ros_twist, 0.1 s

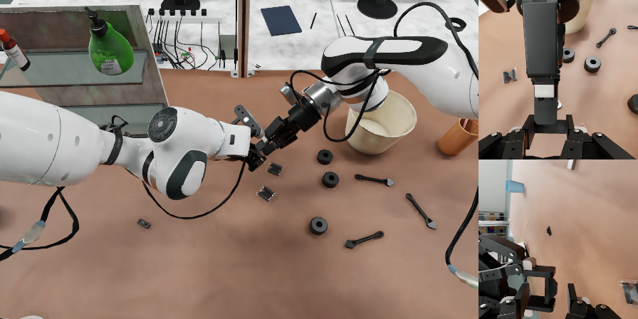R 480 -59 192, -44 74 -50, 26 -43 -86, 48. L 469 -45 185, 33 -55 -77, -86 -51 0, 40. Camera 14 2 887, 53 0 -85, 2 -100 1

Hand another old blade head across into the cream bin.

right_twist: {linear: {x: -0.012, y: 0.022, z: -0.013}, angular: {x: 0.00, y: 0.00, z: 0.00}}
right_gripper: {position: 0.048}
left_twist: {linear: {x: 0.000, y: 0.000, z: 0.000}, angular: {x: 0.00, y: 0.00, z: 0.00}}
left_gripper: {position: 0.000}
